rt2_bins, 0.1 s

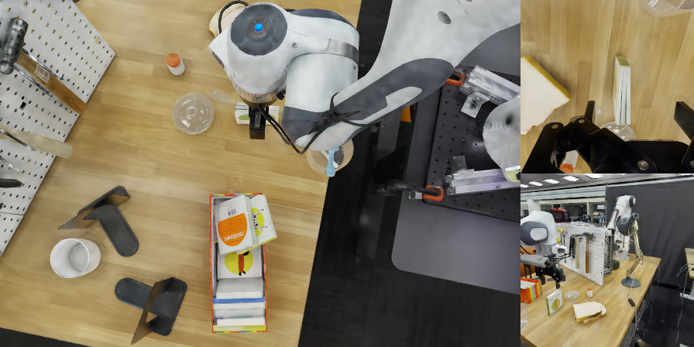R 511 53 143, -1 1 -100, -15 99 1, 88. Camera 455 297 1063, 3 -13 -99, -98 -21 0

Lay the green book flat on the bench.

0 128 128 125 128 128 128 0
